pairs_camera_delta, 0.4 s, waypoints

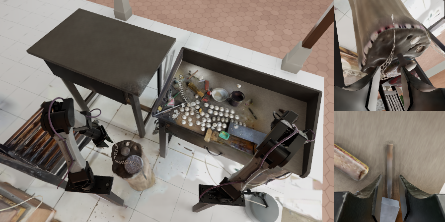R 582 184 1020, 54 52 67, -13 83 -54, 26. L -342 190 1121, 37 38 85, 77 -64 -4, 34. Camera 969, 3 -52 -85

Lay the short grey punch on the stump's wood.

R: position x=-2 y=+5 z=+5 rotation rx=+0.2 ry=+0.2 rz=-0.1 grip=-26 | L: position x=-42 y=-33 z=-52 rotation rx=-1.3 ry=+2.0 rz=+0.9 grip=+21
